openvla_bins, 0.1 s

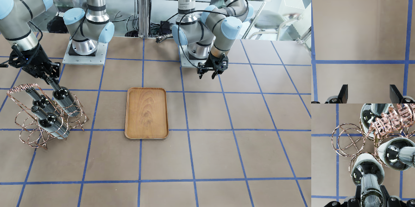R -426 -92 704, 0 58 82, -100 4 -3, 31. L 274 -143 919, -6 50 86, -100 0 -7, 64. Camera 825, 6 -50 -86

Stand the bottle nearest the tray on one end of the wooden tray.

130 128 124 131 127 129 1 128 128 128 128 128 128 187
